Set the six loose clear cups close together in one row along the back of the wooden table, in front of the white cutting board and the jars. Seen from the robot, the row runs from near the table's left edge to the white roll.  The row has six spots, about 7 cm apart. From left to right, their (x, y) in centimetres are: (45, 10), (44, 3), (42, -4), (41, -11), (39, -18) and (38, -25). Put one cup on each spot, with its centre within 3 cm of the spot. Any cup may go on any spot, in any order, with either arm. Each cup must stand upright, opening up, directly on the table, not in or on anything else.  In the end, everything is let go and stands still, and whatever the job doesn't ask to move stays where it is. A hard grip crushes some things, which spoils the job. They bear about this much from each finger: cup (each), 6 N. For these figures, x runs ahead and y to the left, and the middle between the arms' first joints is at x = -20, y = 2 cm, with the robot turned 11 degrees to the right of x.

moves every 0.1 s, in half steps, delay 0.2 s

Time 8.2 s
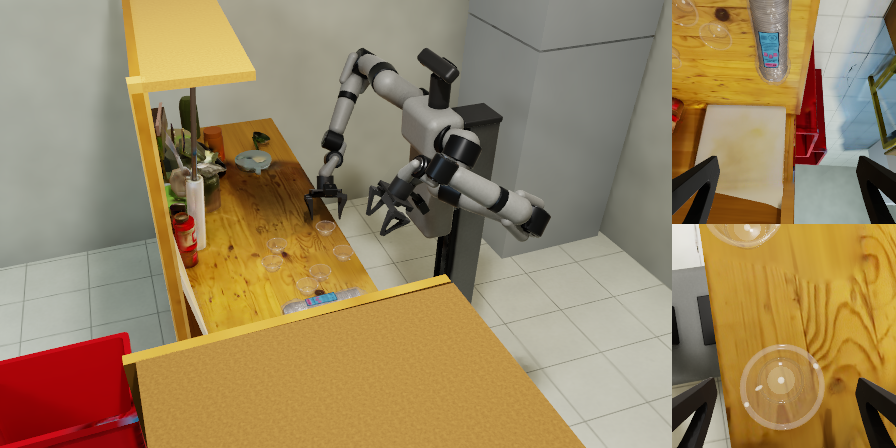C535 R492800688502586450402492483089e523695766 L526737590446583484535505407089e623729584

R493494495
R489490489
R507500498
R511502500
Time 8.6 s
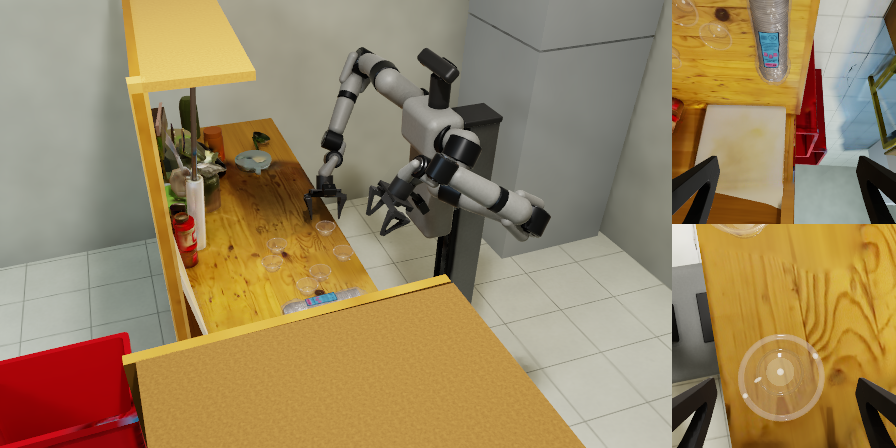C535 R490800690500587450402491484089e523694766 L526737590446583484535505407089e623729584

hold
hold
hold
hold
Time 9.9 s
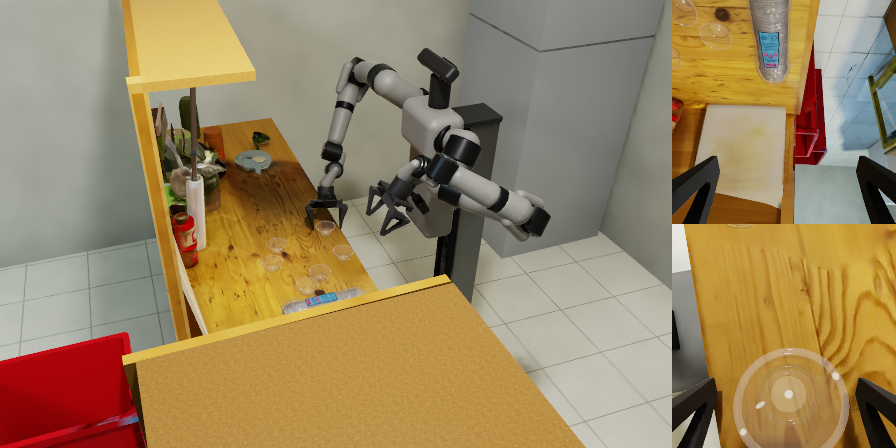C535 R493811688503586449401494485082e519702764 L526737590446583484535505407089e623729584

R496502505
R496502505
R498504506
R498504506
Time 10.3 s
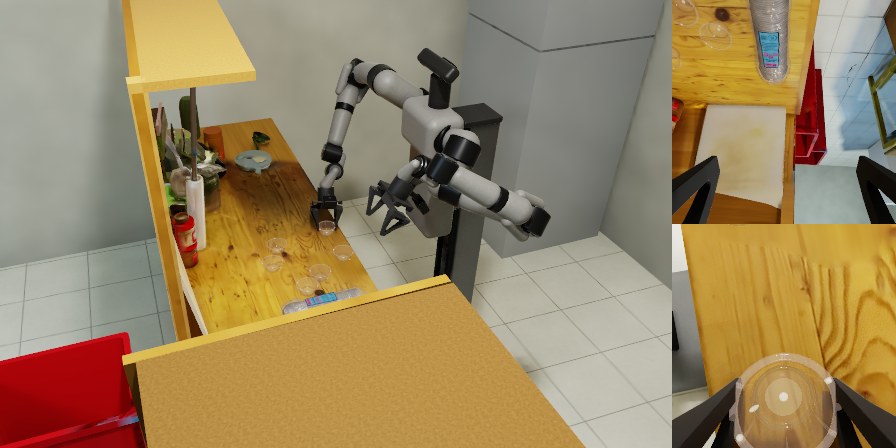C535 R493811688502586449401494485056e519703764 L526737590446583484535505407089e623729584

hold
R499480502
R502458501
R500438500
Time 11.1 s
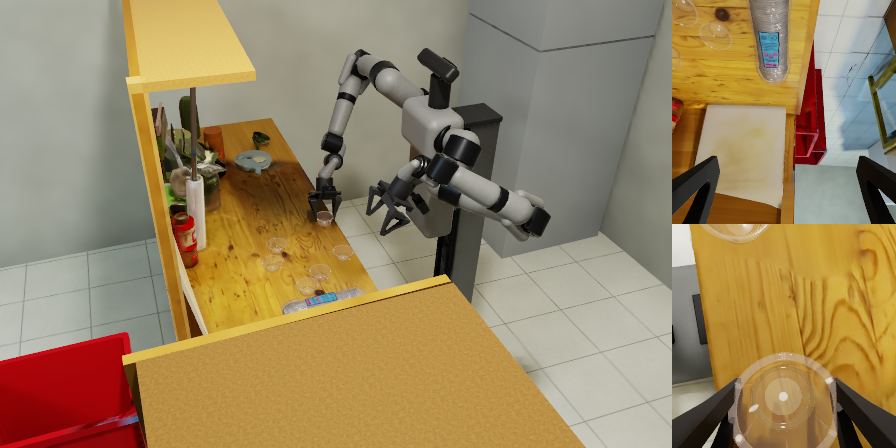C535 R491801688500587450402490483056e522696765 L526737590446583484535505407089e623729584

R510500497
R510498497
R508498496
R506498496
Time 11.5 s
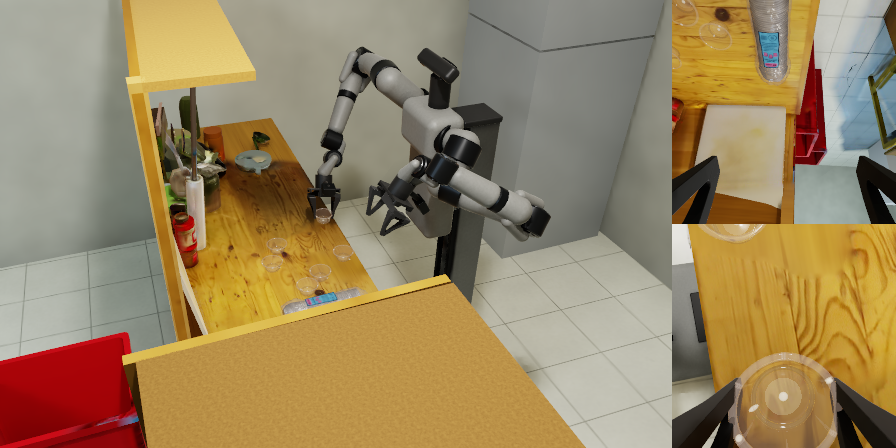C535 R490800689500587451402490484056e523694765 L526737590446583484535505407089e623729584

R503498497
hold
hold
hold
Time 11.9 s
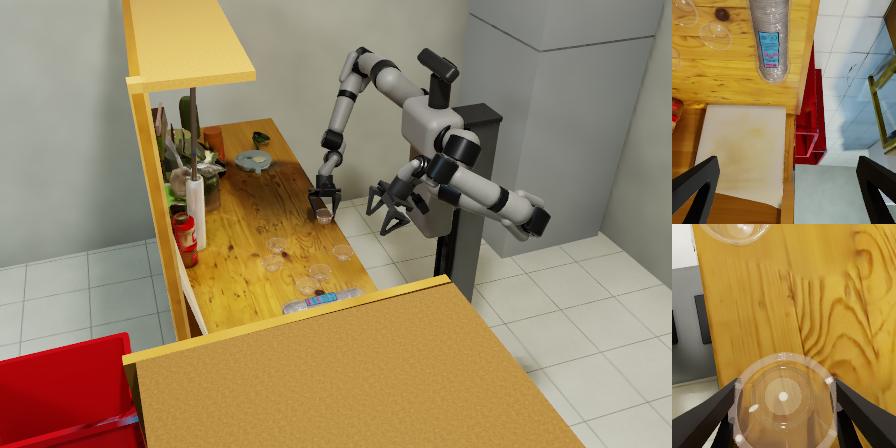C535 R491800689501587450402492484056e522694765 L526737590446583484535505407089e623729584

hold
R481500478500504500500
R459500455500510500500
R449498447499510502500
R446500450499510504500
R442504455500514504500
R436502448500514504500
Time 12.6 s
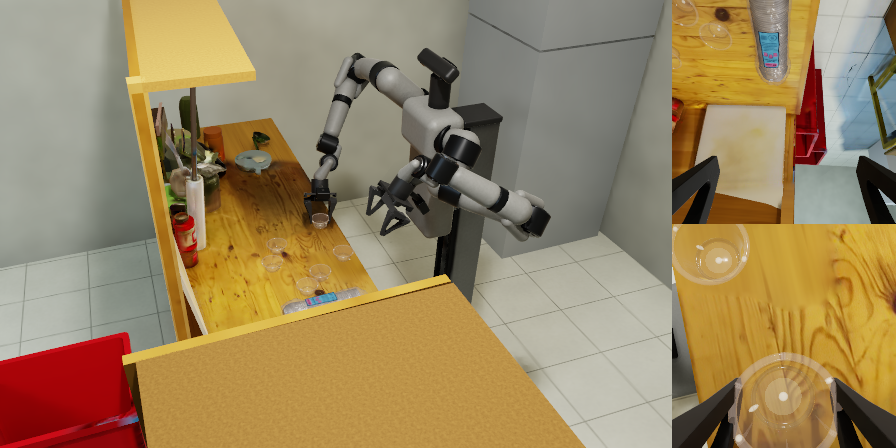C535 R487799680500586449401494489056e518699763 L526737590446583484535505407089e623729584

R459500461499508502500
R458500463499508502500
R446502461501514503500
R434500448500516504500
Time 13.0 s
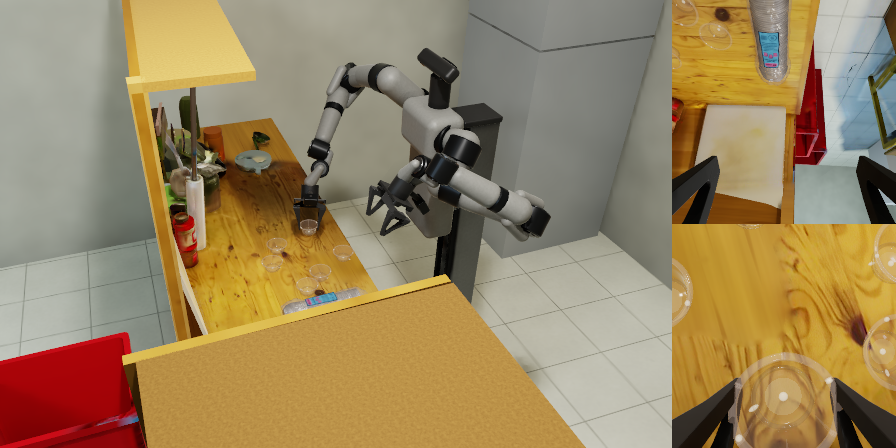C535 R478799671496586449400494496056e512706758 L526737590446583484535505407089e623729584

R460498457499508504500
R465504463501508503500
R448504462501514503500
R437500447500516504500
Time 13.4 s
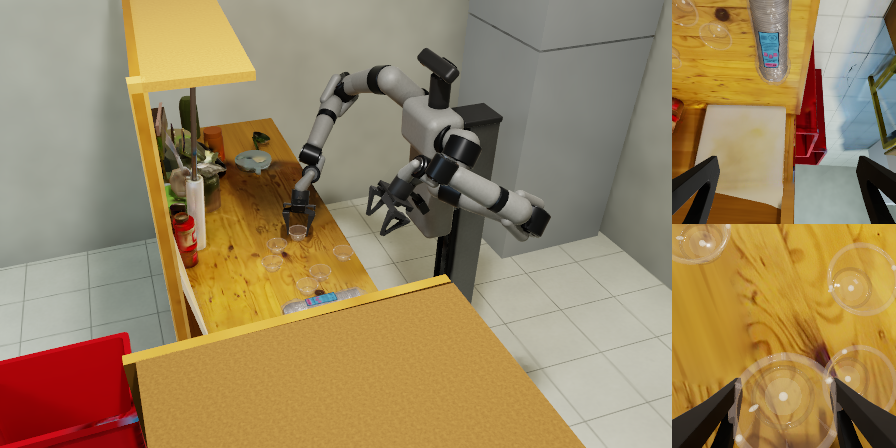C535 R469800663492587451400493504056e506712751 L526737590446583484535505407089e623729584

R460496457499508504500
R463502463499508502500
R448502462502512501500
R436500448501516503500
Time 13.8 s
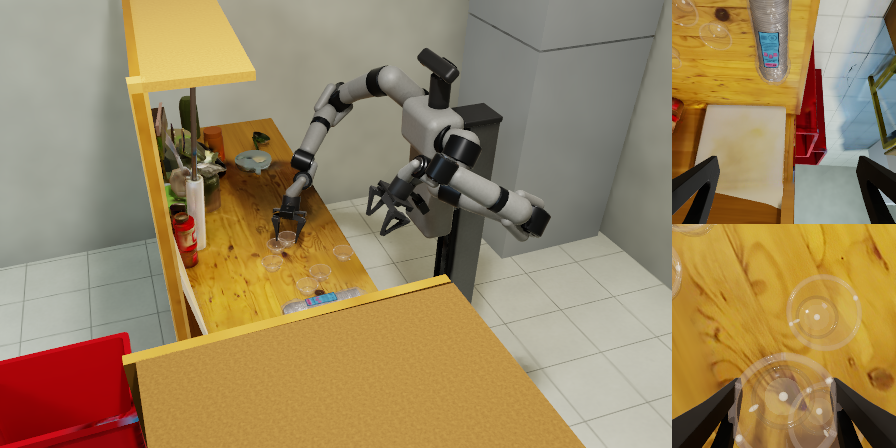C535 R461799654488586451401491510056e503717745 L526737590446583484535505407089e623729584

R464496454497508501500
R466500460499510502500
R448502462501514503500
R436498448501516503500
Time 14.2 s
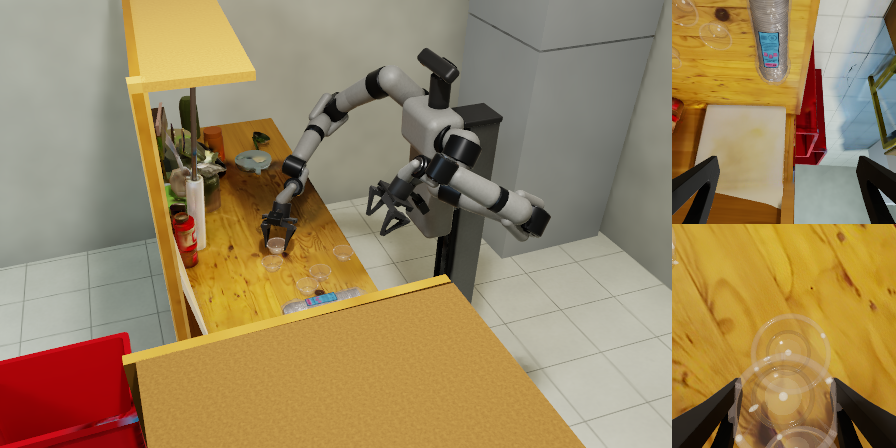C535 R453799646484586452402492517056e499722736 L526737590446583484535505407089e623729584

R463496456499508502500
R463498461501508503500
R446498461502512505500
R430496453502514507500
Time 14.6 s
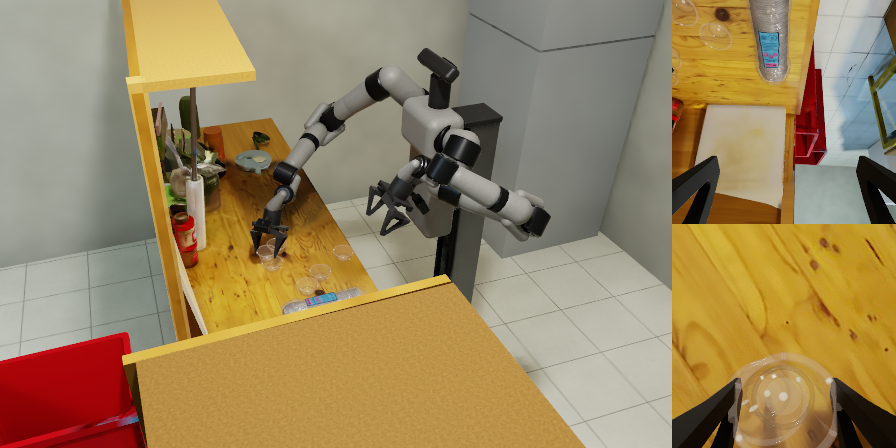C535 R446800637482586453403493525056e497726726 L526737590446583484535505407089e623729584

R458492459500506506500
R459500461500508504500
R446510463503512503500
R442510455503512503500
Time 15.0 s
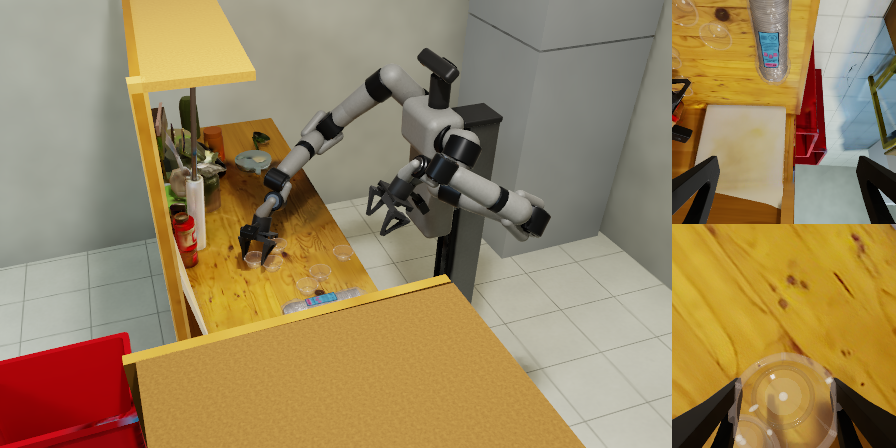C535 R437800629478586454405492532056e495728714 L526737590446583484535505407089e623729584

R469498458500504504500
R476506468500502506500
R473522486502504505500
R472530494503506503500
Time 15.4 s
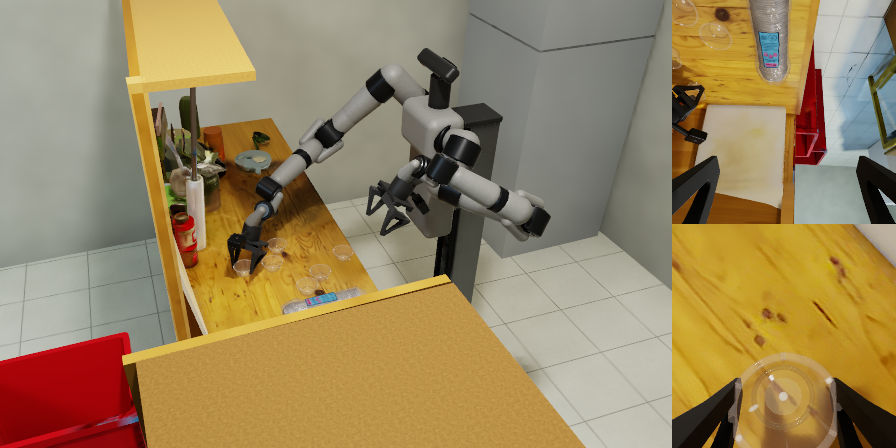C535 R430802622475586456408492537056e495728701 L526737590446583484535505407089e623729584

R483522487
R492512488
R496516499
R493518506
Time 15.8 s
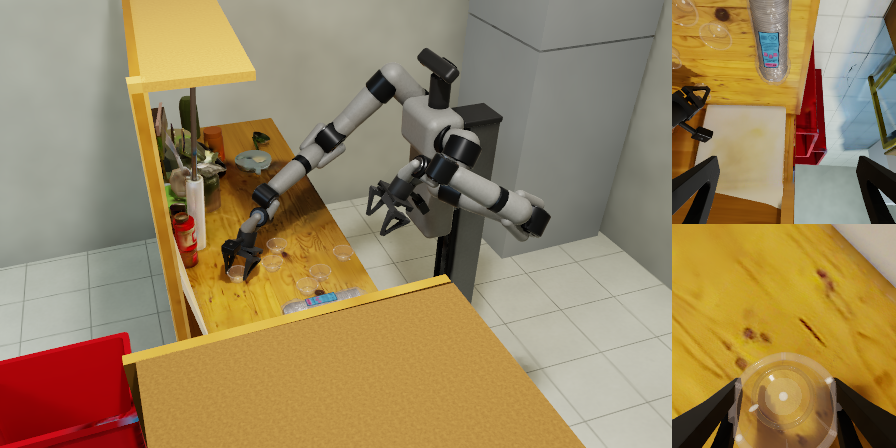C535 R426806619472586457409491540056e496728693 L526737590446583484535505407089e623729584

R494522511
R497518507
R498516506
R495516507
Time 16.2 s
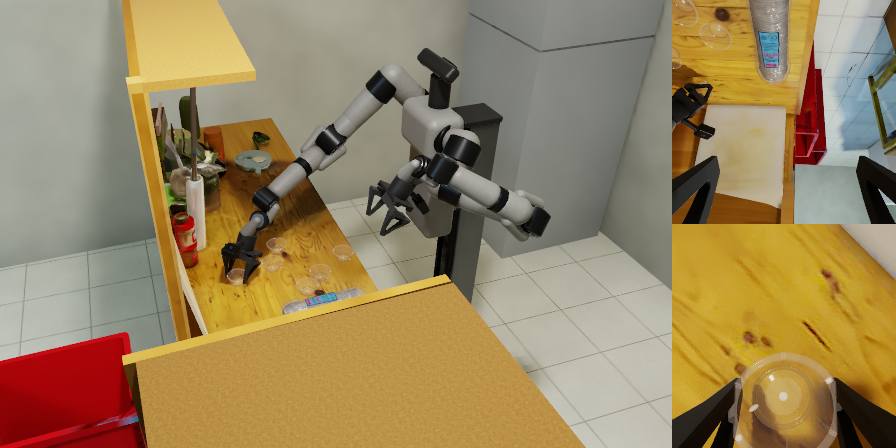C535 R426808619472586457409491540056e497728691 L526737590446583484535505407089e623729584

R495514507
R497512507
R498510506
R495508507504502501524
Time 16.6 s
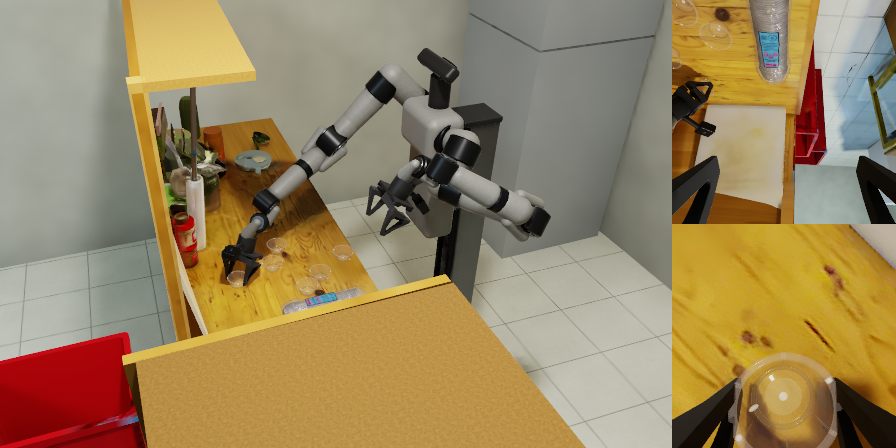C535 R425810619472586457409491540056e497728690 L526737590446583484535505407089e623729584

R495508509504502501524
R497506507504500501515
R497504509
R495504509
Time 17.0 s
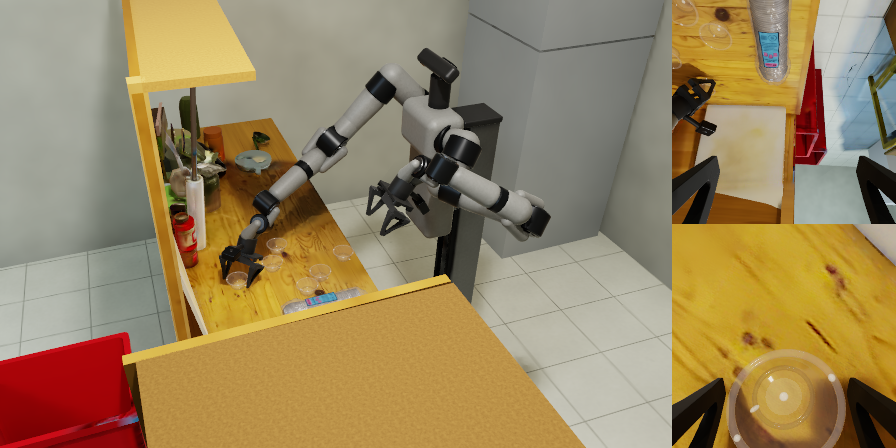C535 R426811618472586457409491540078e498728689 L526737590446583484535505407089e623729584

R495504507
R499504504e500508504
hold
hold
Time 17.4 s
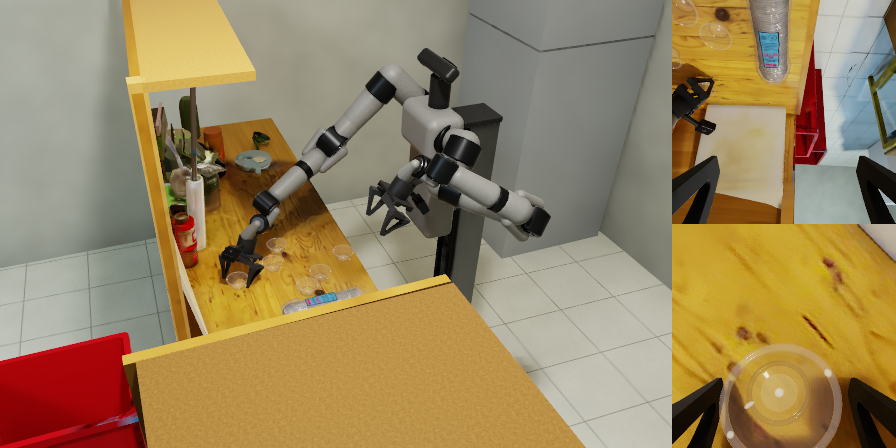C535 R425812620472586458409489540079e498729689 L526737590446583484535505407089e623729584

hold
hold
R498484499
R496470500
R497454501
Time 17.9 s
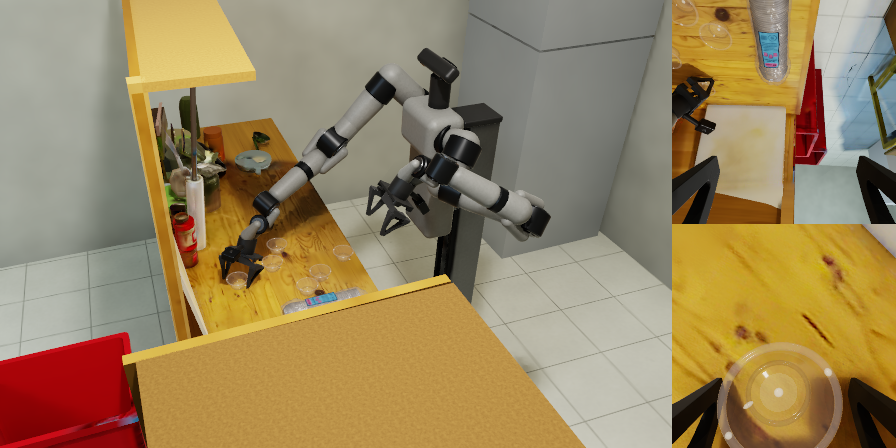C535 R425811619472587458409490540079e497729690 L526737590446583484535505407089e623729584

R497444503
R515452518498498499507
R536466535500492500507
R547488556503490499500
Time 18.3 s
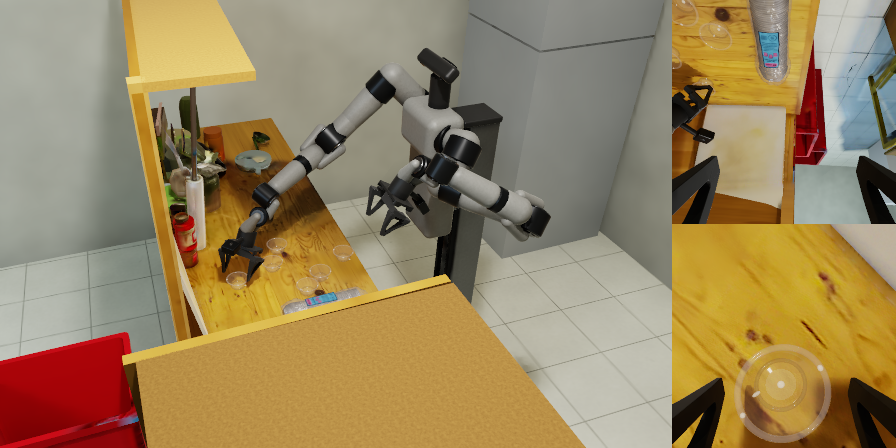C535 R426803619473586458408490539080e496728695 L526737590446583484535505407089e623729584

R550502568503490497500
R542508554502492494500
R542506548502492494500
R543504539501492496500
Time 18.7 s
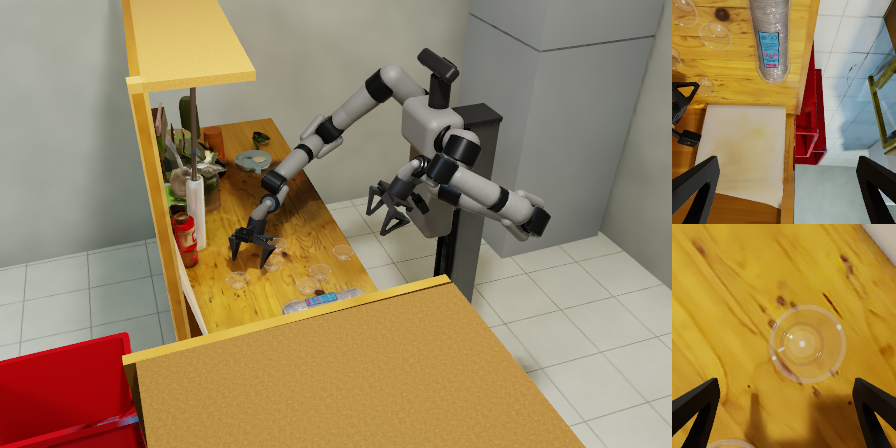C535 R435799627476587456405490530085e495728711 L526737590446583484535505407089e623729584

R545504534501492496500
R527508529
R523508525501496498500
R525504518
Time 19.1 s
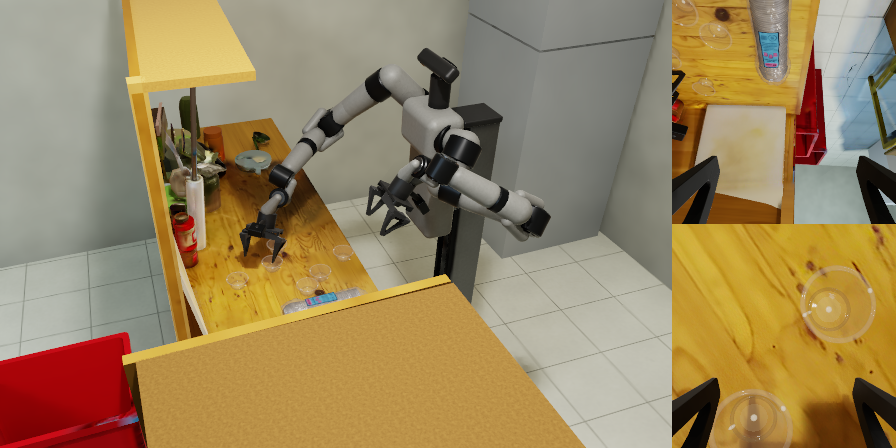C535 R443799633480587456403491524085e496728721 L526737590446583484535505407089e623729584

R525506518500496496500
R519504513
R515502510499498497500
R517500506
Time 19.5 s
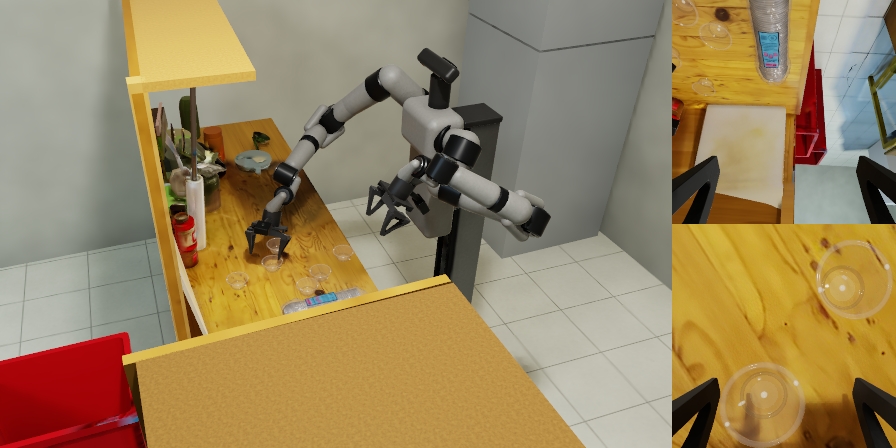C535 R446800637482588456403491522085e497727725 L526737590446583484535505407089e623729584

R517504506499498497500
R515504506
R515502506499498497500
R513502505
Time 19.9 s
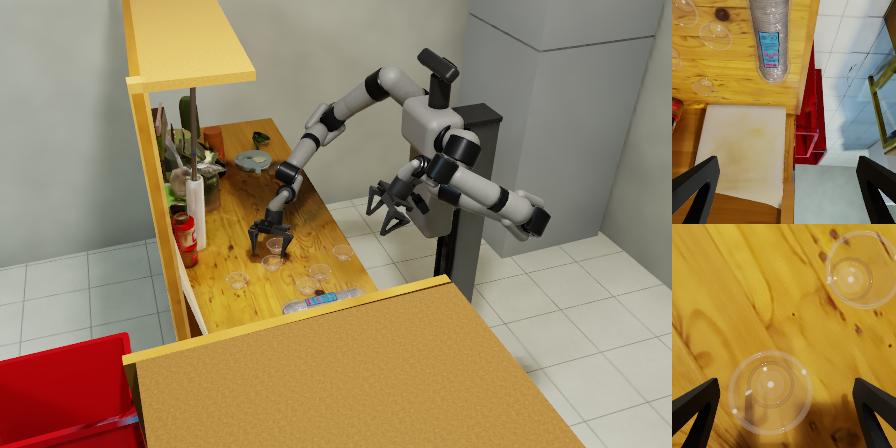C535 R448800639483588456402491520085e497726728 L526737590446583484535505407089e623729584

R509502503
R507500498
R508500496
R506500496
